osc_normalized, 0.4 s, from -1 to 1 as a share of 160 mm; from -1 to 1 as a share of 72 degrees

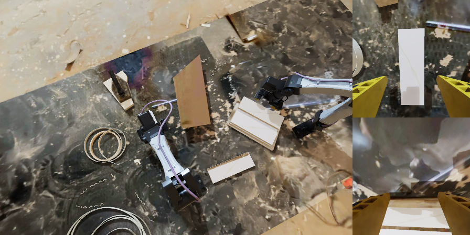R 227 -221 53, 3 2 -100, -83 -56 -3, 89. L 347 427 94, 34 2 -94, 3 -100 -1, 94. Camera 114 395 1023, 25 -11 -96, -42 -91 0

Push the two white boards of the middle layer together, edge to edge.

[0.003, 0.000, 0.000, -0.001, -0.005, 0.001, -0.86, 0.001, 0.002, -0.002, 0.001, 0.001, -0.003, -1.00]
